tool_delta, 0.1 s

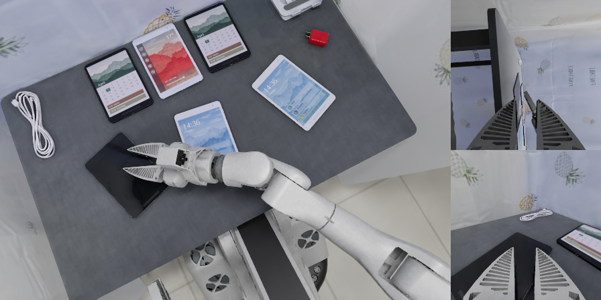R -233 728 121, -90 41 14, 15 1 99, 39. L -157 718 -176, -49 2 87, 6 -100 5, 38. Base. Camera 774, 0 98 20, 100 0 0

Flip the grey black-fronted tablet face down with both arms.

R501494504502501499502 L501498494499500497502 B500500500
